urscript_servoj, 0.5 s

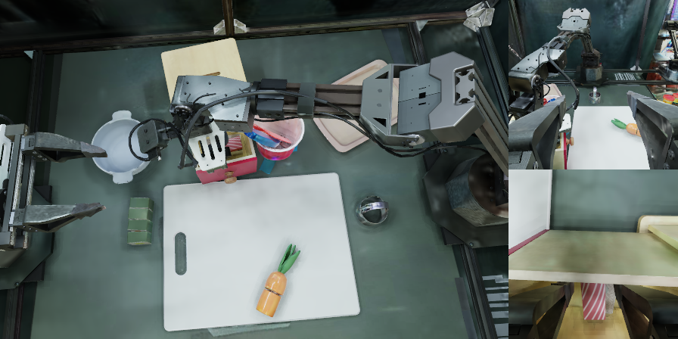R joints -15 44 -34 -2 83 -23, 134 37 45, 0 -8 -100, 98 18 -1, 39. L joints 2 -54 68 1 -16 -4, 10 170 294, 2 -100 3, -100 -2 7, 63. Camera -123 -13 715, 29 -2 -96, -8 -100 0
servoj([-0.2547, 0.7627, -0.5851, -0.0367, 1.4505, -0.4051]) # right
rq_move(97) # right
servoj([0.0266, -0.9473, 1.1953, 0.0244, -0.2835, -0.0757]) # left
rq_move(0) # left

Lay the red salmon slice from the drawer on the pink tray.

servoj([-0.2534, 0.7399, -0.5844, -0.0331, 1.4520, -0.4049]) # right
rq_move(195) # right
